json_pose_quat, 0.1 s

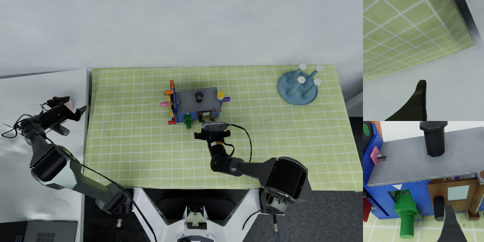R 301 -64 105, 86 15 -50, 9 -99 -14, 33. L 383 505 141, 70 -24 -67, 46 87 17, 79. Camera -4 -1 999, 33 5 -94, 0 -100 -6
{"right": {"position": [0.301, -0.064, 0.105], "rotation": [0.083, -0.865, -0.005, -0.496], "gripper": 0.033}, "left": {"position": [0.383, 0.505, 0.141], "rotation": [0.406, 0.254, 0.878, -0.018], "gripper": 0.079}}

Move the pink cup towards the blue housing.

{"right": {"rotation": [0.082, -0.865, -0.005, -0.496], "gripper": 0.032}, "left": {"position": [0.386, 0.548, 0.132], "rotation": [0.400, 0.189, 0.897, -0.023]}}
